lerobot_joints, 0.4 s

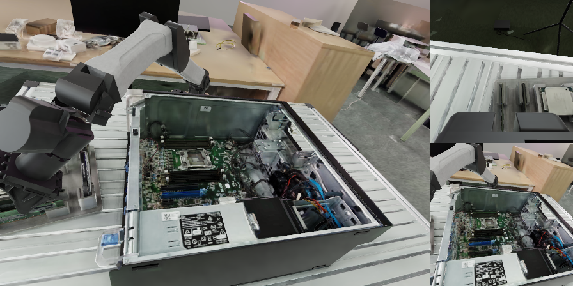R joints -4 149 133 -35 26 35, 614 -98 41, 53 -48 -70, -73 -68 -9, 0. Camera 764 221 464, -77 -10 -62, -29 93 22
{"j1.pos": -4.3, "j2.pos": 148.8, "j3.pos": 132.5, "j4.pos": -34.6, "j5.pos": 26.0, "j6.pos": 35.4, "grip.pos": 0}

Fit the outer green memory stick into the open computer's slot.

{"j1.pos": -4.5, "j2.pos": 147.3, "j3.pos": 138.0, "j4.pos": -41.1, "j5.pos": 25.4, "j6.pos": 35.6, "grip.pos": 0}
